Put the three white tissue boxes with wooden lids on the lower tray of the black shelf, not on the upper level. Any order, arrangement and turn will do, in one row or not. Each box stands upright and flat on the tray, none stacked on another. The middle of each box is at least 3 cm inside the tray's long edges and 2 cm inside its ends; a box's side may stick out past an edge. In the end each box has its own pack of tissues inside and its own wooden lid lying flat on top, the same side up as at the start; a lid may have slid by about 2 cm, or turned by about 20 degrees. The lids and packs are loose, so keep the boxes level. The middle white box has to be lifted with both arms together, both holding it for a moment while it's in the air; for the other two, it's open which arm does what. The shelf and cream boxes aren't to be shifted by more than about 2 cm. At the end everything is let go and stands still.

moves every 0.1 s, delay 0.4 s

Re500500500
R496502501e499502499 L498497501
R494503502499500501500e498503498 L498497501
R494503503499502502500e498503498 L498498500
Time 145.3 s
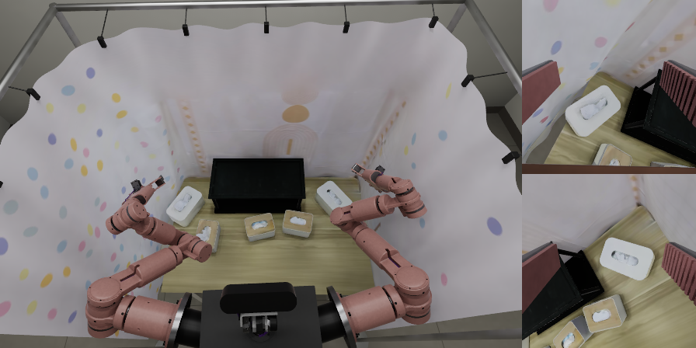C560 R596754393499582557578536449081e567742343 L389753387497564577588466532081e429752325

R492504504499502502500e498505497 L498498500
R490505504499503502500e498506496 L498498501
R489506505499503502500e497507495
R487507505499503503500e497508495
R485508505498504503500e497508494
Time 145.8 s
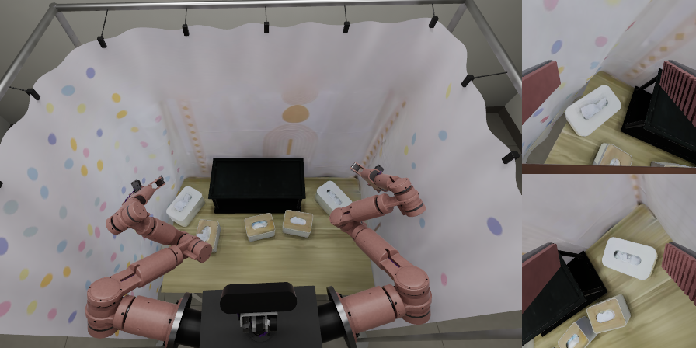C560 R594755394499582557575538446081e566743343 L389753387497564577588466532081e429752325

R483510506498505503500e497509494
R480511506498505504500e497510493
R479512505498505505500e497509493
R477513504498505505500e496510492
R475515503497506505500e496510492
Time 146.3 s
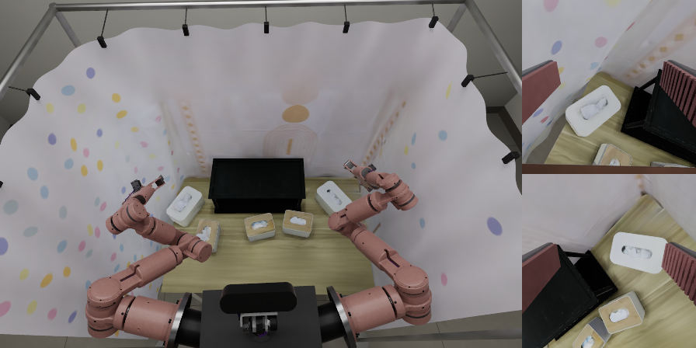C560 R587759398499583555567541438081e565747340 L389753387497564577588466532081e429751325

R473516503497506505500e497510491
R472518501497506506500e497511491
R471519500496506506500e497511491
R470520498496507506500e497510490
R468521496496507506500e497511489
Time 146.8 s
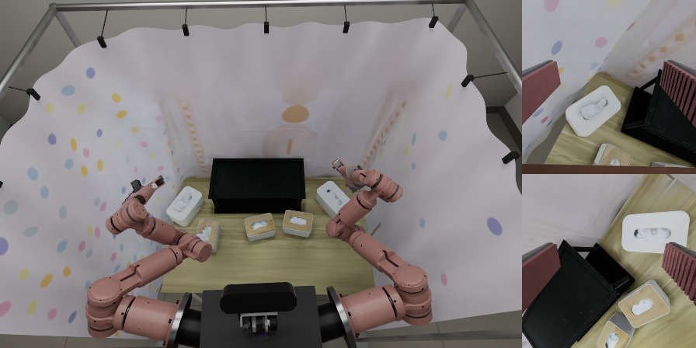C560 R575765400497586552554545429081e564752336 L389753387497564577588466532081e429751325

R467522494495507506500e497510489
R468523492495508506500e497510489
R468524490495508506500e498511489
R468525488495507506500e498510489
R468525486494507506500e497510489
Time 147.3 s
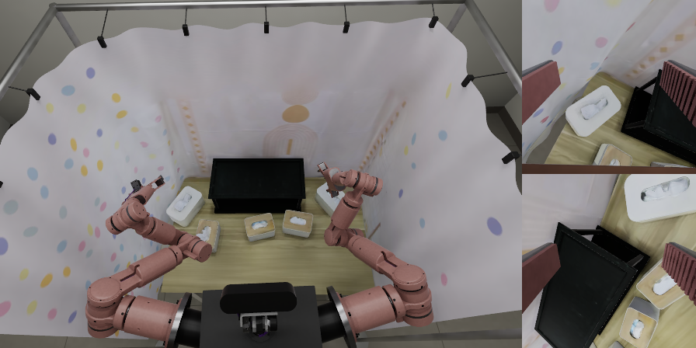C560 R558776399494589546536545418081e562758331 L389753387496564577588466532081e429751325

R469525484494508506500e497508489
R470524483494508505500e498508489
R471524482493508505500e498507490
R473523481494507505500e499507490
R474522479494507504500e499508490
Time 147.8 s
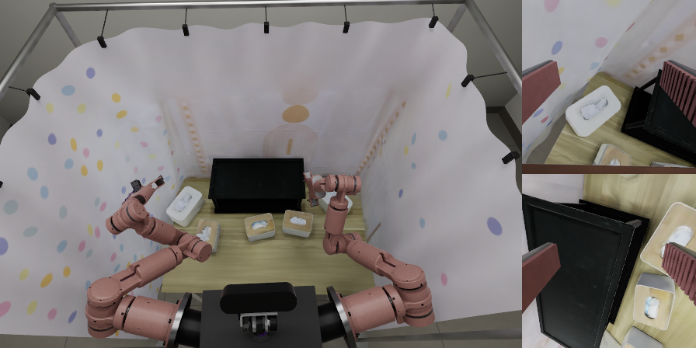C560 R542789392490592538515539409081e562763325 L389753387496564577588466532081e429751325

R476521479494507503500e499506491
R478520480494507503500e499506491
R481519480494506503500e499505491
R483517480495505502500e499505492
R485514482495505502500e499504493
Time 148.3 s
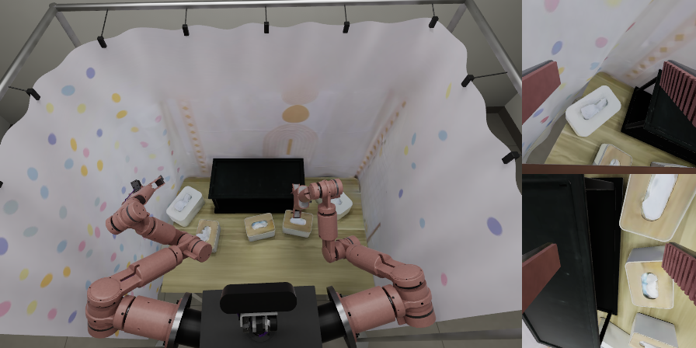C560 R528801382488595529497529404081e561767320 L389753387496564577588466532081e429751325

R487512484496504502500e499503494
R489511486497504501500e500503494
R491509489497503501500e499502496
R494506492e499501497
R496504494499501500500e500501498
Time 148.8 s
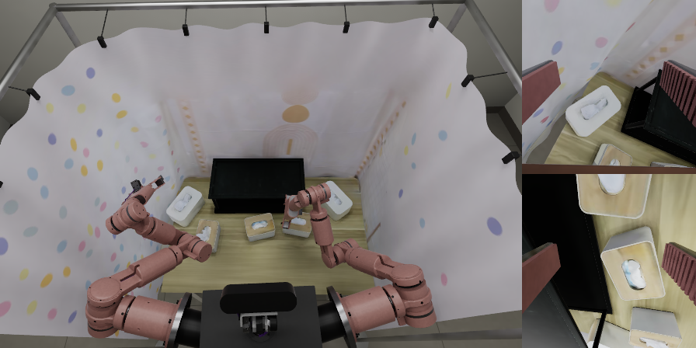C560 R519809373486597522484520403081e561769316 L389753387496564577588466532081e429751325

R498501497e500500500
hold
R499501498
R499501498
R499501498
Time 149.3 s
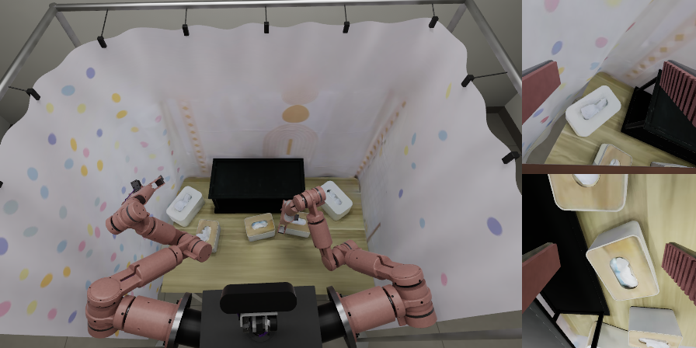C560 R517812369486597520479517404081e561771314 L389753387496564577588466532081e429751325

hold
R500505503500499500460
R499509508500499500460
R499508507499500500460
R500508506499500500472
R500509508500500500487
R500510509
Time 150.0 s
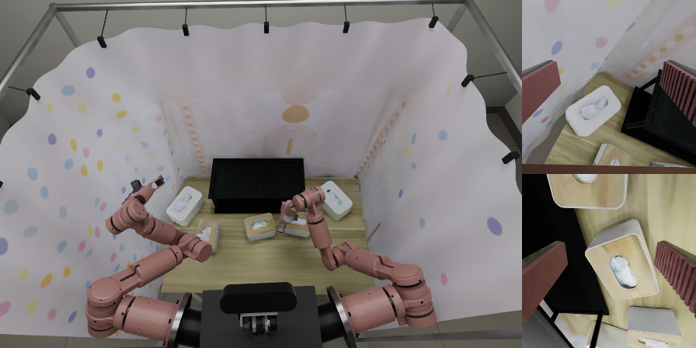C560 R516814370486597520481517403053e561771315 L389753387496564577588466532081e429751325

R500506504
R500507503
R500510506
R500511507
R500512506
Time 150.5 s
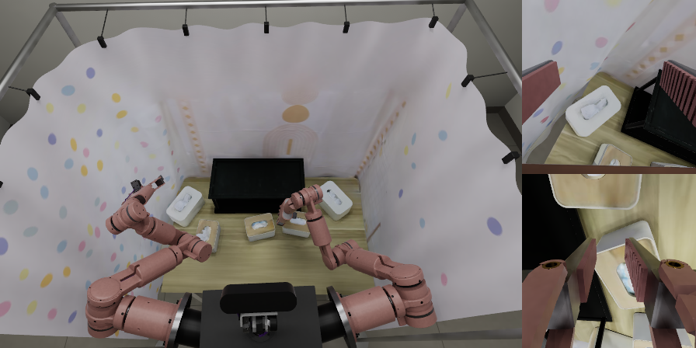C560 R516818374486597519480516403025e562770315 L389753387496564577588466532081e429751325

R500513504
R500513503
R500513502
R501513501
R501513500
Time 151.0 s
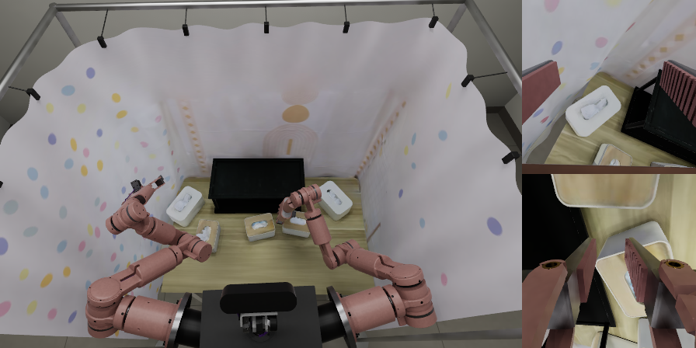C560 R515824377486597519480516403025e563771316 L389753387496564577588466532081e429751325

R501513499
R501513499
R501511499
R506507498
R510505497501500501500
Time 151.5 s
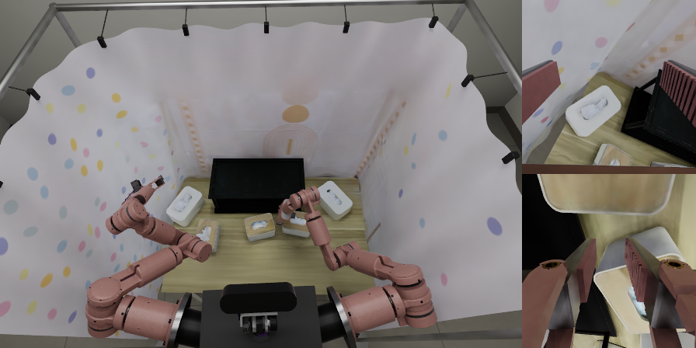C560 R515831378486597519480516403025e564773314 L389753387496564577588466532081e429751325

R512503496504498503500
R513502495506497504500
R509502496504498502500
R510502496504498502500
R512501496505497504500
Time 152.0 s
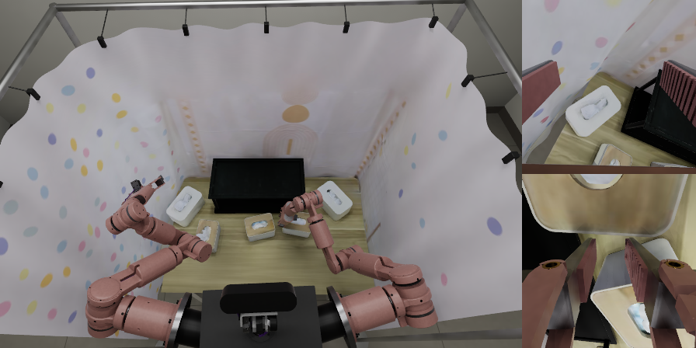C560 R519834378483596522481518404025e568777311 L389753387496564577588466532081e429751325

R513502496505498503500
R512502496505498502500
R510501496505497503500
R503499498
R497495500
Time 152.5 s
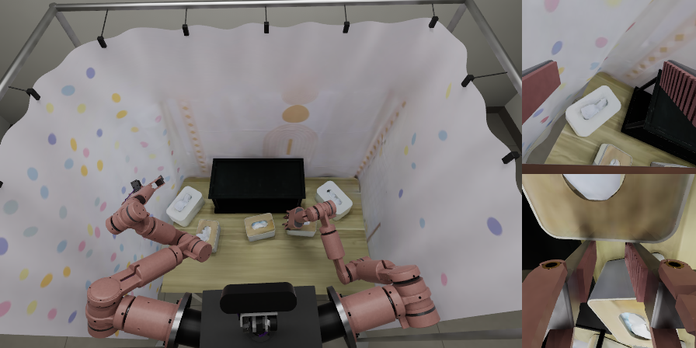C560 R525834376476592530484526405025e577784304 L389753387496564577588466532081e429751325

R493480501
R493468501
R493465503
R494465503
R496479502
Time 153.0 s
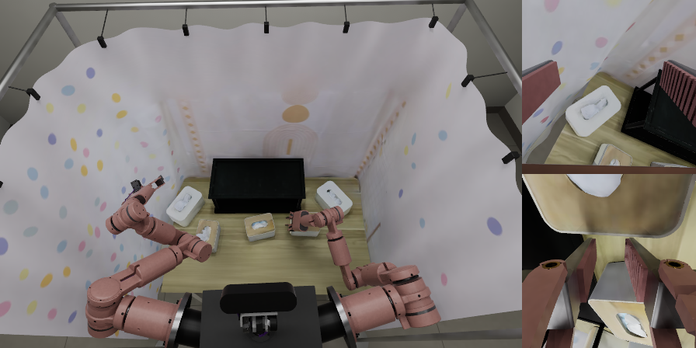C560 R526831375473591532486529405025e581786302 L389753387496564577588466532081e429751325

R499495501
hold
hold
hold
hold
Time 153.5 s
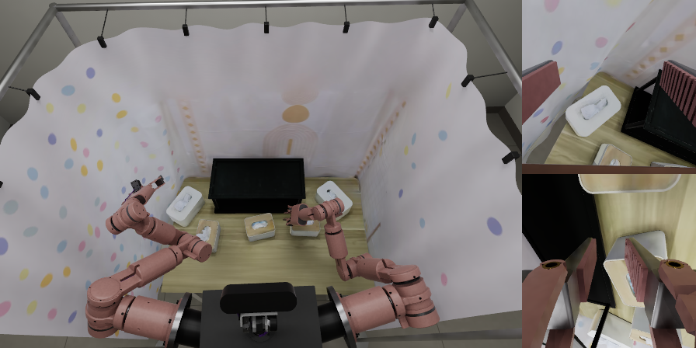C560 R523818376472590533487530406025e576782307 L389753387496564577588466532081e429752325

L499500501500501502500e500502499
L496501505501502506500e497508498
L494502510501504512500e493515495
L493504514501508519500e489522492
L495506517502511524500e486528489
L500509519501513528500e483533484
L509514520500516531500e481535480
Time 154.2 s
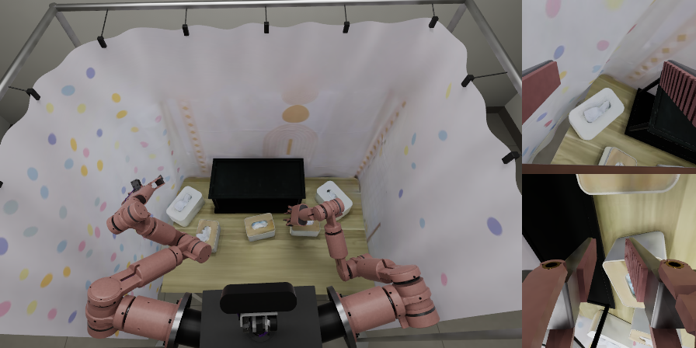C560 R524818376472590533487530406025e576782307 L387753389493563578592474529081e427756323

L519520520500520532500e479537474
L532529517500524532500e477538469
L545537511499527531500e476536464
L557548502498529530500e476533460
L566556491498531527500e476530456
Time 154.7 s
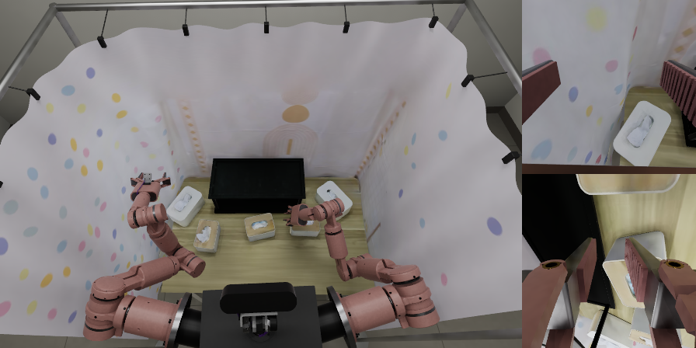C560 R524818376472590533487530406025e576782307 L390758400484555582596527501081e418771313

L572564477497532523500e477525454
L575567464496533519500e478520453
L573569451495532515500e480515453
L570560443497529511500e482511455
L563554438497526508500e484507458
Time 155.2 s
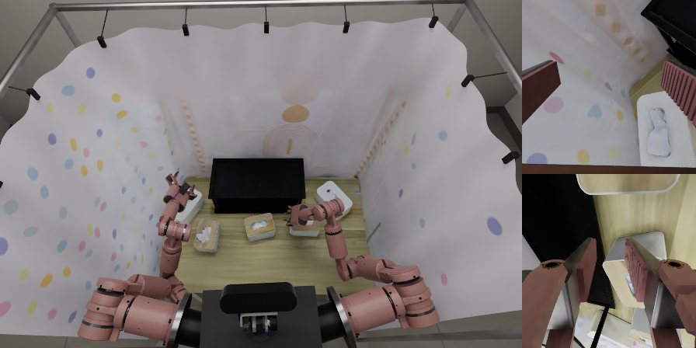C560 R524818376472590533487530406025e576782307 L422782401505553585556569454081e407788292

L555544438496523505500e487504464
L543533445497518503500e490501471
L531523458498514501500e492500478
L517514474498508500500e496500486
L505505491e499500495
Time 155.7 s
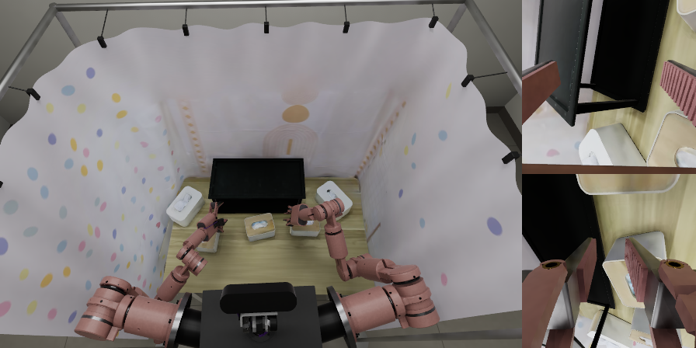C560 R524818376472590533487530406025e576782307 L460812373537562570510572431081e399794271

L501501498
hold
hold
hold
R500503500501501499500e499501497
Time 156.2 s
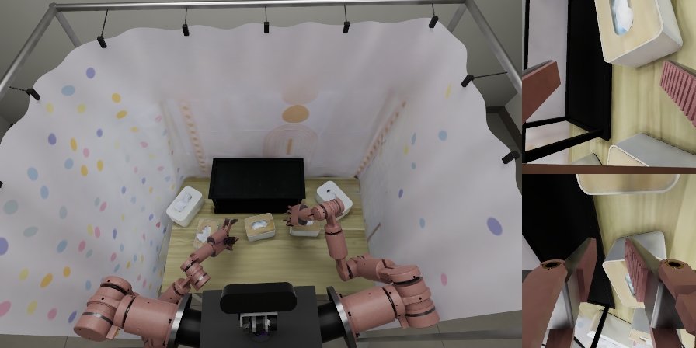C560 R524818376472590533487530406025e576783306 L469818362545564563501570428081e397794263

R502511500504501496500e499505488
R502519498508501492500e500509476
R501520495512500490500e502511466
R496514492515498491500e503511459
R490506490517496493500e503509456
R486497488517495495500e504507457
R483490487515495497500e503503463
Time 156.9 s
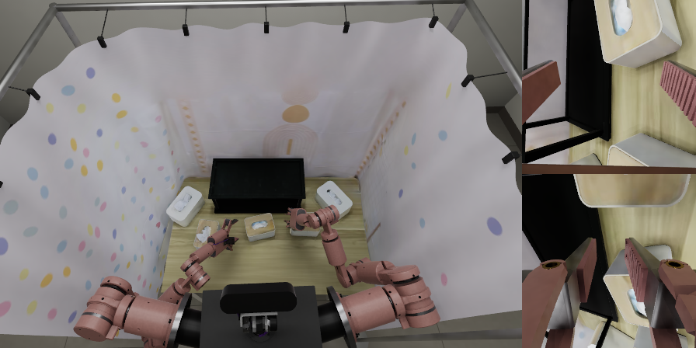C560 R525825376483588545488544411025e577785298 L469818361545564562500570428081e397794263

R483488489512495498500e502501471
R488491492507497499500e501500482
R495496496503499500500e501500493
hold
hold
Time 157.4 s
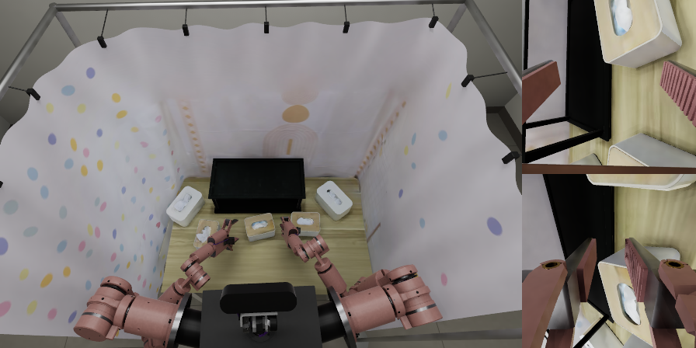C560 R518822371484571569499569428025e579789280 L469818361545564562500570429081e397794263

hold
hold
R501497501503500500500 L501506501500501500476
R502494501505501500500 L502512502500501500476
R503494500506501500500 L501513503500500501484
R501497500503500500500 L500507502
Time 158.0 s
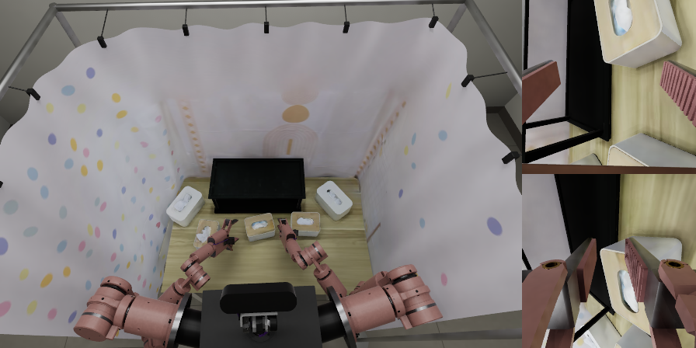C560 R517821370483569570500571430025e579789275 L469818361545564562500570428081e397794263

R501505500501500499505 L501508501500501500478
R501509501503501500505 L502512502500501500478
R500511501503500500500 L501513502500500500487e499500496
R501513501503500499500 L501513502e499499496
R501508501 L500510501
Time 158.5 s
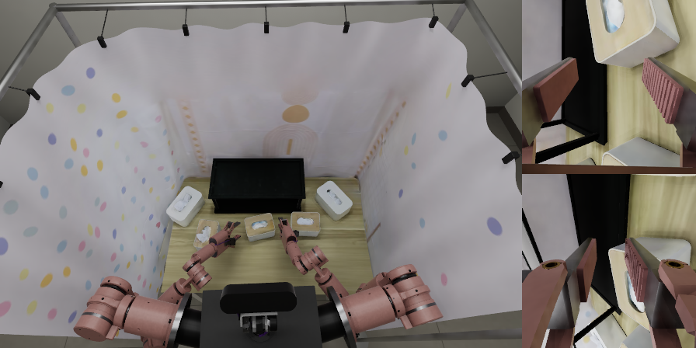C560 R517819370484563576499576436026e582789273 L470823362546563562499570429049e395794262

R500509500 L500509501500500500496
R500512501 L501512501
R500514501 L500513501
R500514501 L500512502
R500513501 L500512502
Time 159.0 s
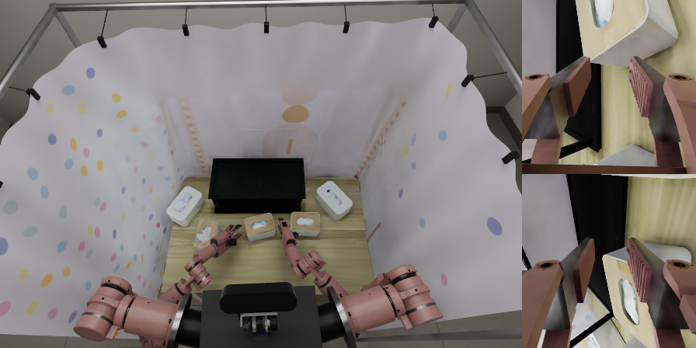C560 R517824371484560578498579439028e584790272 L471829363546563562499571429034e394794262

R500513501 L500513501
R500514501 L500513501
R500511501 L500509501
R498510501 L503509501
R495512501 L505510501
